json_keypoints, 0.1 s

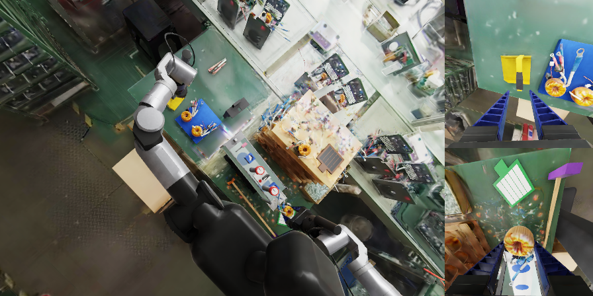R 260 -205 166, 0 7 -100, -99 11 0, 59. L 254 659 144, -2 18 -98, 18 -97 -18, 45. Camera 75 312 1058, 18 -4 -98, 71 -68 16
{"right": {"points": [259.3, -213.0, 285.3, 299.3, -209.5, 165.5, 220.3, -200.6, 165.7]}, "left": {"points": [257.2, 637.7, 261.8, 260.3, 627.3, 137.9, 248.6, 690.5, 149.5]}}

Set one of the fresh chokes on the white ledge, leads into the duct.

{"right": {"points": [260.7, -205.5, 284.2, 291.5, -200.4, 164.5, 232.1, -193.7, 164.4]}, "left": {"points": [257.0, 638.0, 261.7, 260.2, 627.3, 137.8, 248.3, 690.8, 149.5]}}
